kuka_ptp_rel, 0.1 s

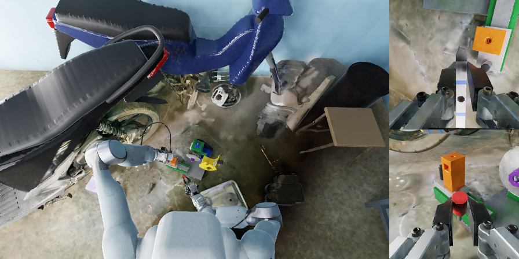R joints -35 63 -74 79 43 28 44, 400 55 141, 81 50 -31, 53 -85 0, 16. L joints -35 -69 132 -83 -57 -3 0, 540 161 184, 33 -30 -89, -91 14 -39, 12. Camera 58 -6 1557, 44 0 -90, 2 -100 1

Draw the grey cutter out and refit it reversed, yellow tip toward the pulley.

R: GRIP(0.0)
L: PTP_REL {A1 -0.78, A2 -0.24, A3 2.05, A4 -1.98, A5 7.52, A6 0.11, A7 -1.99}
L: GRIP(0.0)
